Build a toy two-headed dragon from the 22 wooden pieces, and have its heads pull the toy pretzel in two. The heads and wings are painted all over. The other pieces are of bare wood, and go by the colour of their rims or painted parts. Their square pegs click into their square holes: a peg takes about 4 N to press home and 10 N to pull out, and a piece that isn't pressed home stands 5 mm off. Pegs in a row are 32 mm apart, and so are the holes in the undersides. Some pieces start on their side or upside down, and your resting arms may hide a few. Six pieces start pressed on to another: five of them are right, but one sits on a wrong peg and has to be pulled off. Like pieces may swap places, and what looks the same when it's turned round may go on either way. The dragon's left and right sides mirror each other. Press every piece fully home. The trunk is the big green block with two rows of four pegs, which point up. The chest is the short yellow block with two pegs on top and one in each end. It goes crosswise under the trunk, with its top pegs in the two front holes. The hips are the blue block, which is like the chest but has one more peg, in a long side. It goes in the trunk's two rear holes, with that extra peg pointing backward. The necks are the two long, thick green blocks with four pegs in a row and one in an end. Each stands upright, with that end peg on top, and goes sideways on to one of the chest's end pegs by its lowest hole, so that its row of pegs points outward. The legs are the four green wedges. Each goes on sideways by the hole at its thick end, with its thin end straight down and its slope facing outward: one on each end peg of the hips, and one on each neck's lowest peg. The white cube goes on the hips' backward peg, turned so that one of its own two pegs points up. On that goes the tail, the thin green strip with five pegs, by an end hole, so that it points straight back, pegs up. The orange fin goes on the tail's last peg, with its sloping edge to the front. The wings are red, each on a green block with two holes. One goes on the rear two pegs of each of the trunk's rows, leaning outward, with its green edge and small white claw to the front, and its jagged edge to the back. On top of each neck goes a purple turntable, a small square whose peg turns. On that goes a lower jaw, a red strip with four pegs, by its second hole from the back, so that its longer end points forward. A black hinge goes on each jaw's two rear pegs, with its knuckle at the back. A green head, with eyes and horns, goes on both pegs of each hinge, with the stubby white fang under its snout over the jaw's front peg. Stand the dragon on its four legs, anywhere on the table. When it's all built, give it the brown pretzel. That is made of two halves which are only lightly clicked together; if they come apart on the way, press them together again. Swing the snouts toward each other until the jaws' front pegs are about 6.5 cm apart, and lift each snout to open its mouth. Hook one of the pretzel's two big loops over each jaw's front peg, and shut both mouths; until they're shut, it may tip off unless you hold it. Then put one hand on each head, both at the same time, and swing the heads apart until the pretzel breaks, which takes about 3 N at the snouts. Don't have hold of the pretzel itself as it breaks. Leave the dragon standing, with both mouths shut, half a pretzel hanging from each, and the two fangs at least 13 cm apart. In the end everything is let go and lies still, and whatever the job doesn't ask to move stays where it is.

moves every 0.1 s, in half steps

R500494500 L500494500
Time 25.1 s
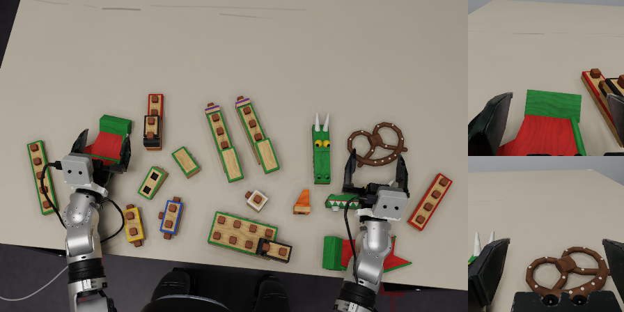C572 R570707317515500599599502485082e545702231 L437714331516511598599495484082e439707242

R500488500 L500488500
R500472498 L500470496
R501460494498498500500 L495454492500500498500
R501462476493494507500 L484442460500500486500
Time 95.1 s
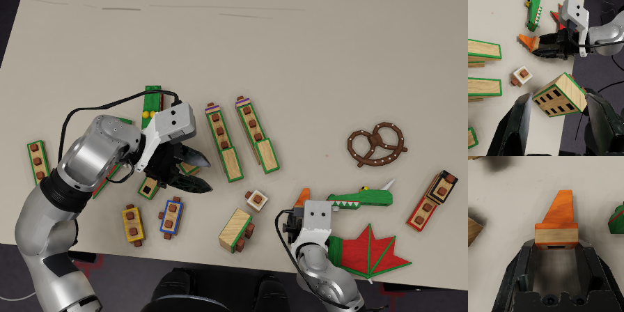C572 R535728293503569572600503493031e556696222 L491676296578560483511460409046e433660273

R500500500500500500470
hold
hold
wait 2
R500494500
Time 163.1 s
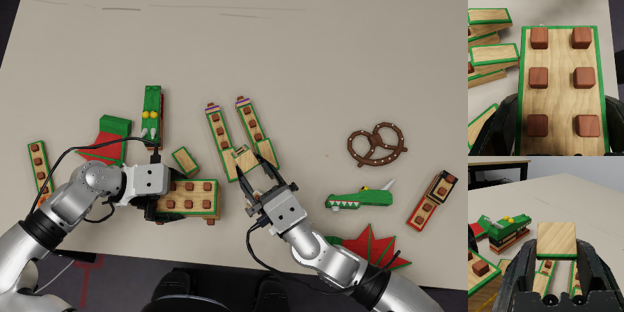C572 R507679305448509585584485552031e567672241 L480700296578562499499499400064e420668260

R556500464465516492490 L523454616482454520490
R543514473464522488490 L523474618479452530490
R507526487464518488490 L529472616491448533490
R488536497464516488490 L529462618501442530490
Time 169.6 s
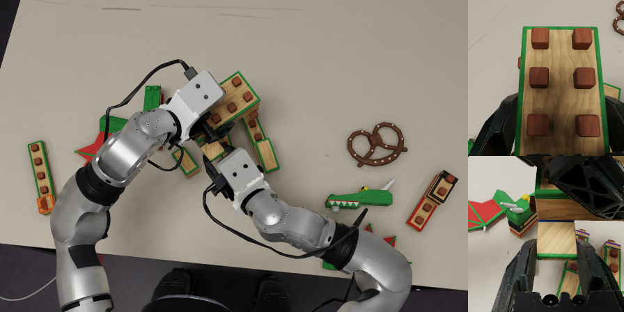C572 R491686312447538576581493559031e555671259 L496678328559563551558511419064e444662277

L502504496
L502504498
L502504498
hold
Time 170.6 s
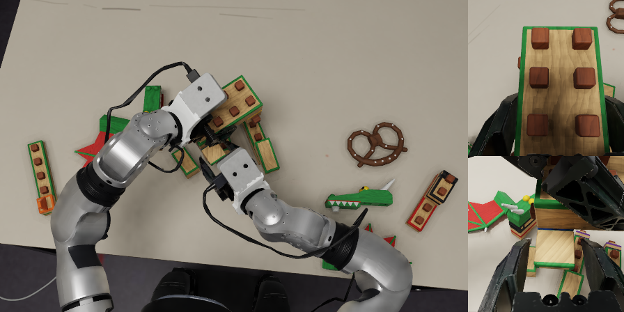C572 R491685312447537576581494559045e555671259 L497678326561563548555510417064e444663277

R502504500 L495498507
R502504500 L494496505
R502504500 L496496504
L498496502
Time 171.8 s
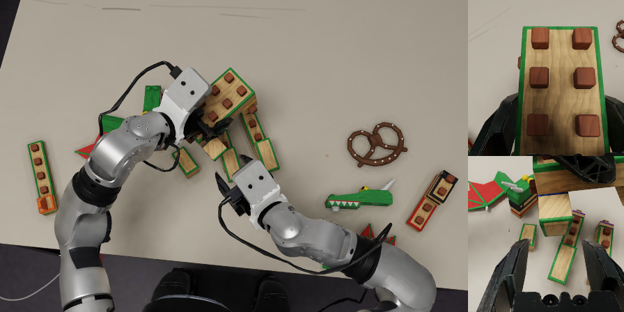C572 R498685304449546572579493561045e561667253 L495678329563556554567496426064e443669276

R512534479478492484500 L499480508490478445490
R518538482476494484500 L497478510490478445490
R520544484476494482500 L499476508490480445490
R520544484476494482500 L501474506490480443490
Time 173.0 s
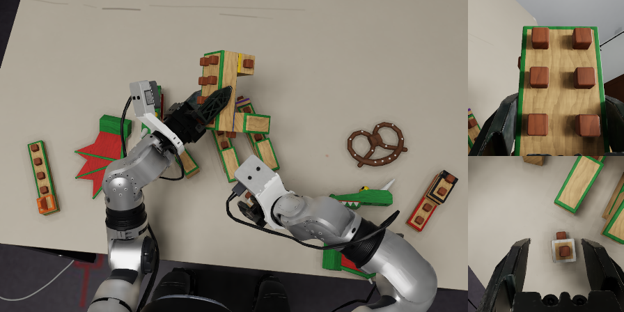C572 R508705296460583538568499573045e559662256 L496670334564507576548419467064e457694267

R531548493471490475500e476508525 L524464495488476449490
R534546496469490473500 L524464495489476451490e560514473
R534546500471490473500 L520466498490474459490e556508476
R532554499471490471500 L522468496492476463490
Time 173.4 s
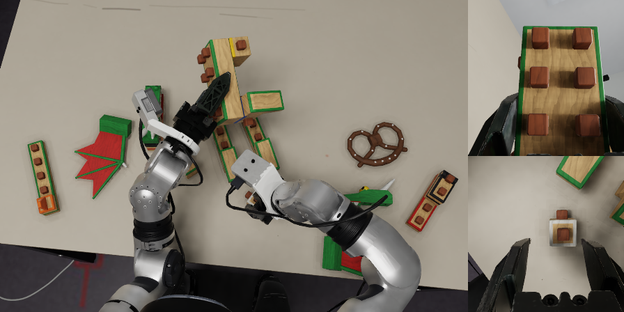C572 R511712295470593520562503578045e555663261 L497665335550497587525405483064e467696263

R522546500482494480500 L525478489498488478490
R514534502491498487500 L519484490503496494490
R508518503 L517488488506502503490
R502510502 L523488486506506503490
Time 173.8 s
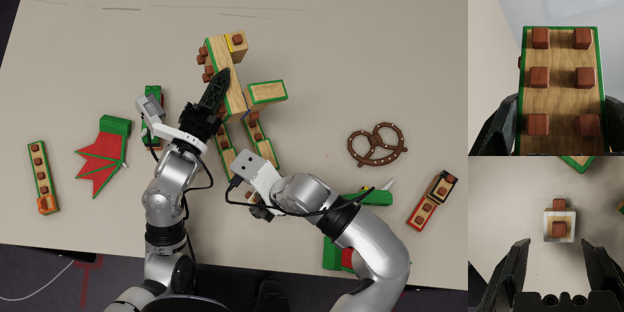C572 R513717295476596513561504579045e552663263 L497664336544496590519403487064e471696262

R502504502 L523488486506506503490
L523488486508506503490
L519490488506506501490
L511494493
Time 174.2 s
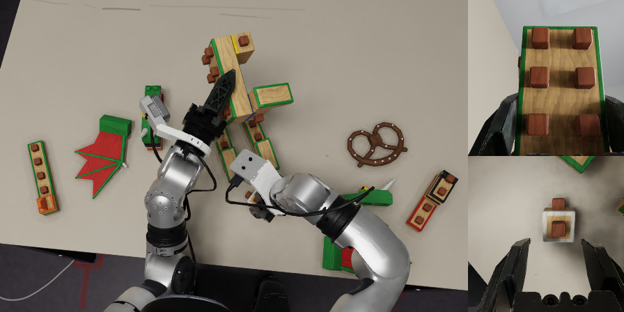C572 R514717295476596513561504579045e552663263 L500662335546494589520403484064e472696262

L506500495
L504500498
hold
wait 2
R498516504
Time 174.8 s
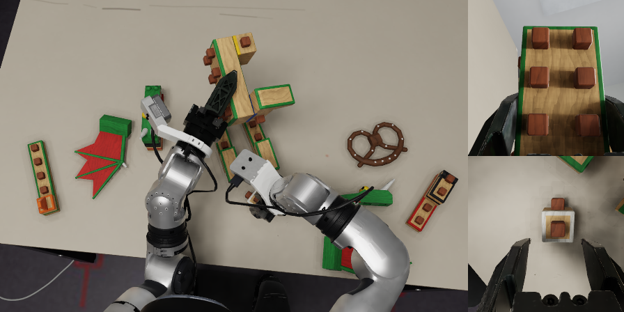C572 R514717295477596513561504579045e552663263 L500662334546494589520403483064e472696261

R499528506502502502500
R501530506
R501524506
R497520506
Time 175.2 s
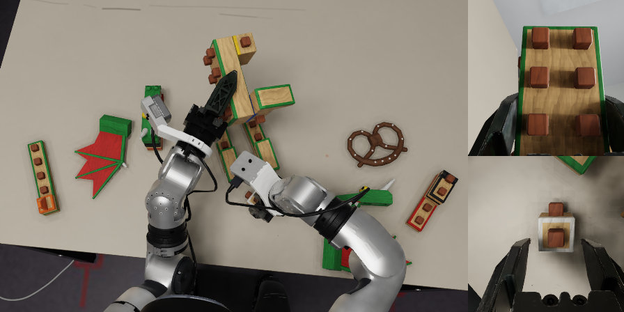C572 R513722296476596514562504579045e551666263 L500662334546494589520403483064e472696261

R496520504
R498514502
R500514502
R498516500
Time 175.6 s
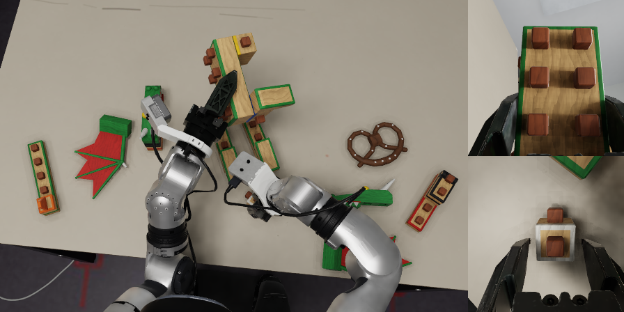C572 R513725297476596515562503578045e550668263 L500662334546494589520403483064e472696261

R498514500
R498510500
R500508500
R500506500
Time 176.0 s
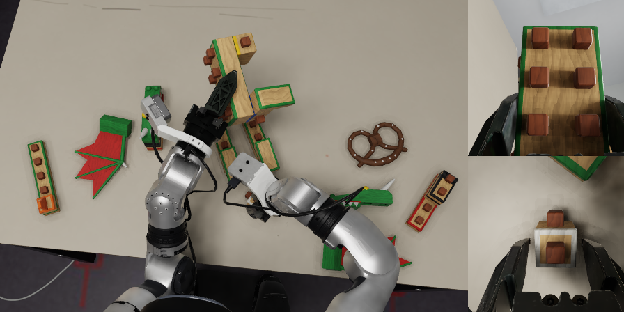C572 R512727297476596515562503578045e550669263 L500662334546494589520403483064e472696261

hold
R500502500500500500460
R500502498500500500460
R500502498500500500469
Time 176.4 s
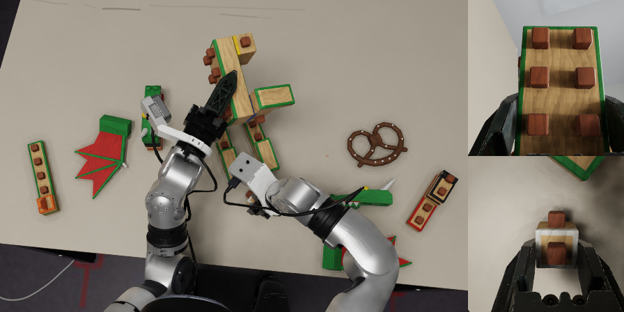C572 R513727297476596515562503578032e550669263 L500662334546494589520403483064e472696261

R500500498500500500470
R500500498500500500470
R500500498500500500470
hold
hold
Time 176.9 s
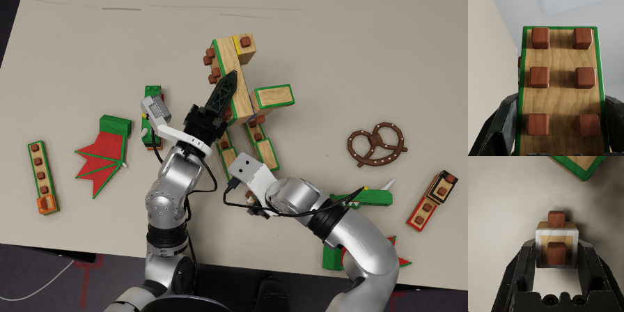C572 R512727297476596515562503578031e550669263 L500662334546494589520403483064e472696261

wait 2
R502494498
R502488500
R500470500
R496452502502500502490 L500502500
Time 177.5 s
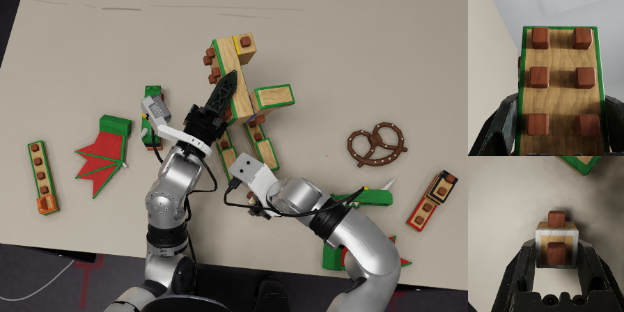C572 R513725297477596515562503578031e551668263 L500662334546494589520403483064e472696261

R494438505520494502490 L498504498500498504490
R492434505534488500490 L494508497499498508490
R487436507553482502490 L489512495499496512490
R483440508563478503490 L487514493500494516490
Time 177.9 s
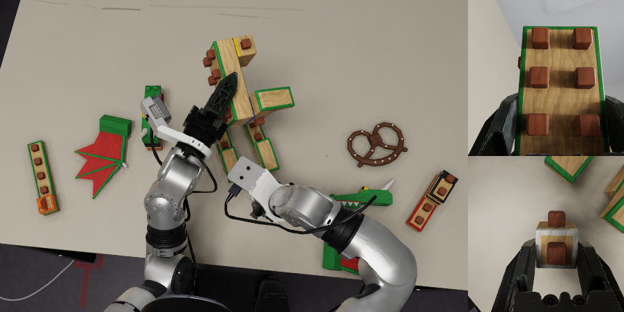C572 R513715297477592532557486581031e556665260 L500663334546496589523404484064e471696261

R477442513569478507490 L483518494500494516490
R472440519573478508490 L481520492498492518490
R471440525575482510490 L479522492498492518490
R471440529576482512490 L481522490498492518490
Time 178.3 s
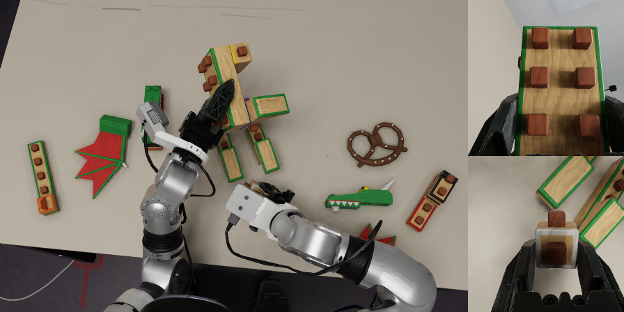C572 R511709298469575558550460577031e561666254 L498666332544501590530406486064e470698260

R469440531576484512490 L479524488498492520490
R471444531576486512490 L476526486498490520490
R469446526576490514490 L474526487498490520490
R470448523576490516490 L474526487498490520490
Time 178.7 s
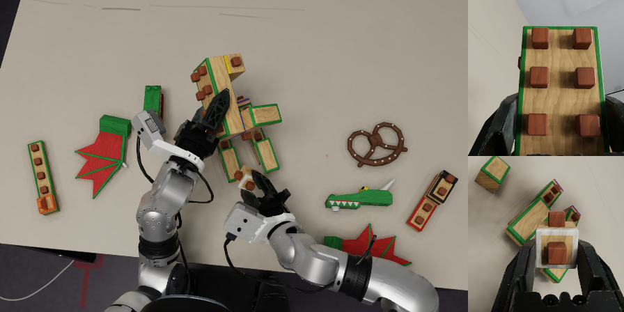C572 R506700304460538583549432555031e563672249 L495670330540507591542410489064e468700259

R469450513576490516490 L473524489498492522490
R475454511576492516490 L473524489496492523490
R476458499574492516490 L473522491496492523490
R479460492574492516490 L473522491496492523490
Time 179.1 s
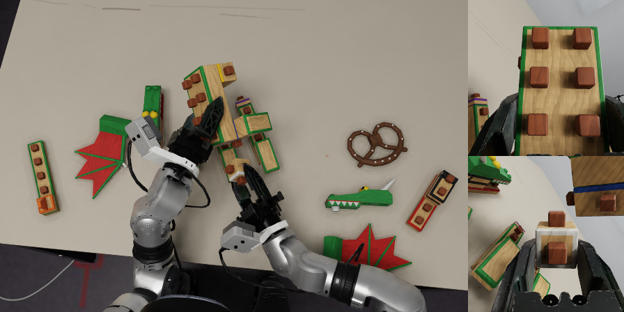C572 R502693305455496589555420524031e561679247 L491673328536513592553415492064e465701258

R482464484570492517490 L473522493496492523490
R484468480568492515490e473544495 L473522493494492523490
R489478487547494509490e478532498 L481518490496494517490
R492484497529496505490 L489514489497496510490
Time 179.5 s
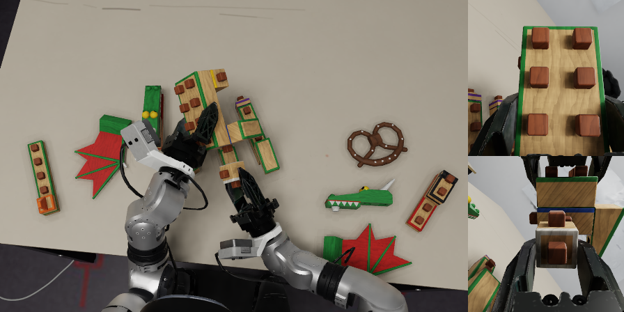C572 R500689304455464582561421499031e557686247 L488676327531519593562422495064e463702258

R496486502514498502490 L495510490
R494490499506496501490 L494506497
R496492496 L494506499
R496494496 L494506499
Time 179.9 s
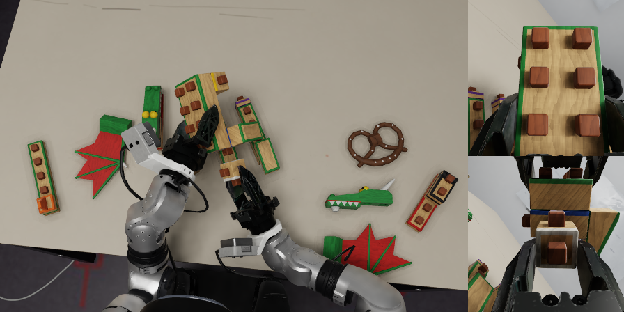C572 R500689304455461580562421497031e557686247 L488676326531519593563423495064e463702257

R496494496 L494506499
R494494497 L494504501
R496496496 L496504500
R496498498 L496502500
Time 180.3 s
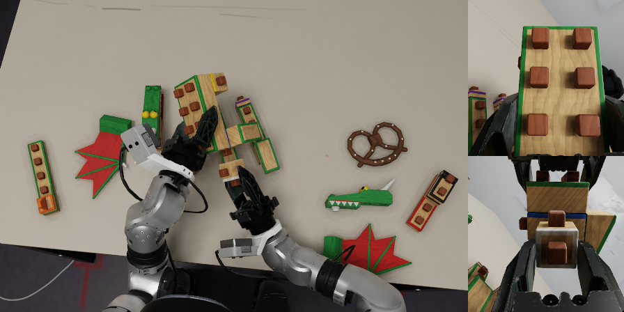C572 R500688304454461579562421497031e557686247 L488677326531520593563423495064e463702257

hold
hold
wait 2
R498500500500498502490
R496500502500496504490
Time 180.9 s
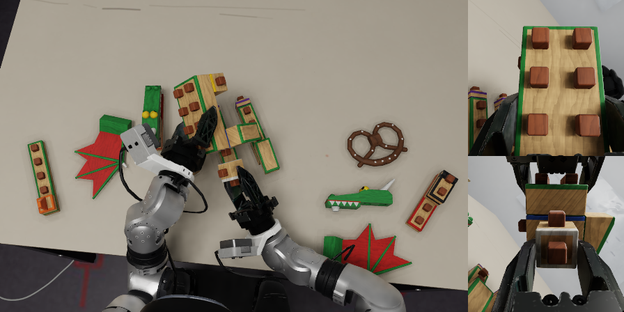C572 R499688304453460579562422497031e556686247 L488677326531520593563423496064e463702257

R495498509
R495496513
R499498512
R501500508
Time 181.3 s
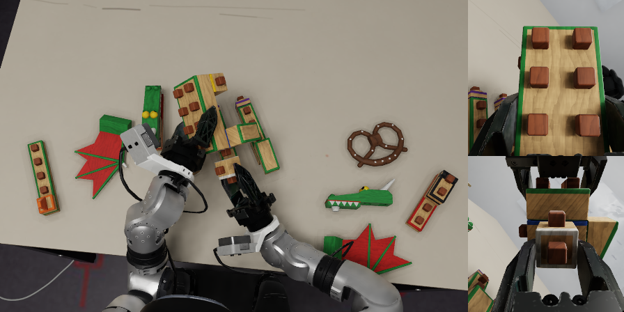C572 R498687305452459577563422498031e555686249 L487677326531520593563423496064e463702257

R503500506
R503498506
R503498506
R503500508
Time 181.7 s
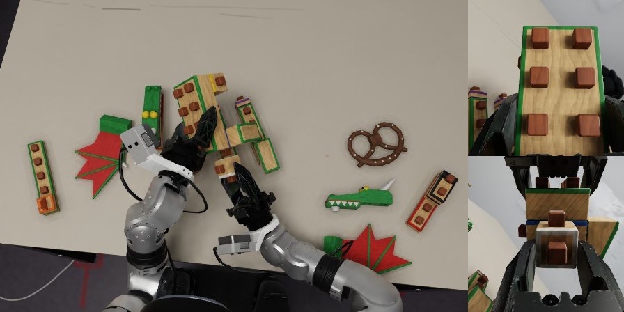C572 R498687305452459578563422498031e555686249 L487677326531520593563423496064e463702257

R501500508
R501498508
R499498508
R499498508
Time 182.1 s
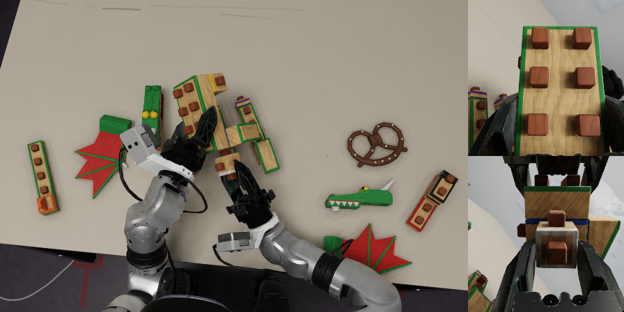C572 R498687306452459578563422498031e555686249 L487677326530520593563423496064e463702257

R501498506
hold
hold
hold
R501496508 L508502497500502500490
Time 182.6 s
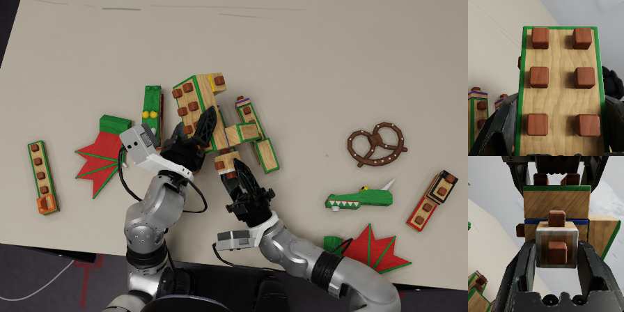C572 R498687307452459578563422498031e555686250 L487677326530520593563423496064e463702257

R501494514502502502490 L513504495500506500490
R502492516 L517506494498508500490
R502490518502504502490 L521508492498510502490
R503490514 L521508492498510502490
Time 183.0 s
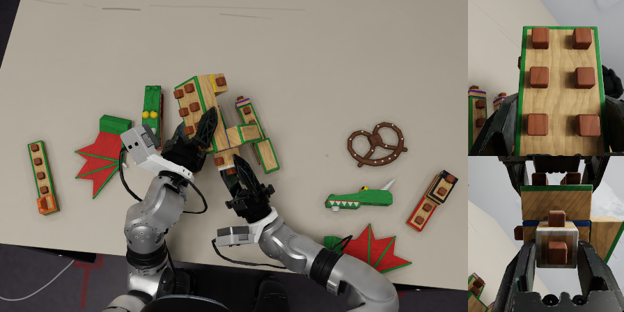C572 R498686309453459578563423497031e554686250 L488677325531520593563422495064e463702257

R503492510 L519508492498508502490
R505492510 L521508492498508500490
R503492510 L521506492498508502490
R503492508 L515504494498506502490
